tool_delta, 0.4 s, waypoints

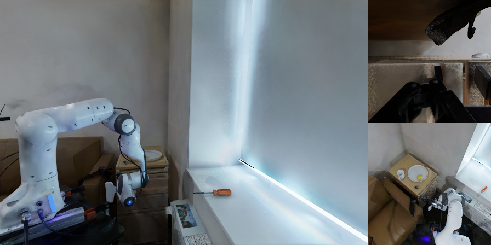R -469 582 1246, -52 0 86, 1 -100 1, 44. Camera 553, 0 13 99, 100 -2 0

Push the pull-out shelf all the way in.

R501498508500501500458
